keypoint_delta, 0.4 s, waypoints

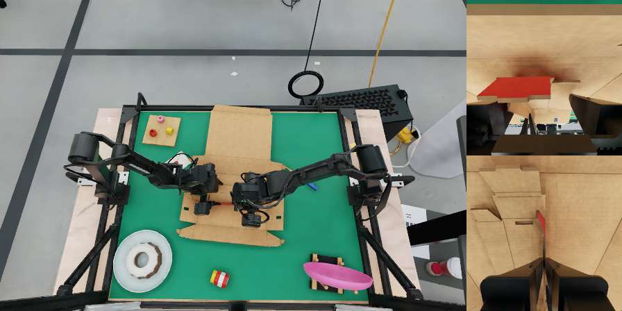R 34 978 240, -37 93 1, -8 -2 -100, 2. L -60 992 281, 70 72 -5, 8 -2 100, 73. Camera 1012, -1 91 40, 100 1 0

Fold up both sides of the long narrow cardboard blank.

R500501499502501502502502511 L502505499498502486498501507
